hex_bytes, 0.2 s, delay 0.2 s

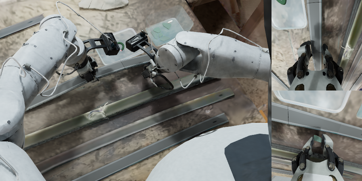R 138 847 495, -23 94 26, 75 0 66, 27. L -50 814 457, 31 94 14, 43 0 -91, 34. Camera 859, 10 89 44, 99 -11 0

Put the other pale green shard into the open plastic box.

8277FE75D7FF7F5801D6D800800800800800800CCB
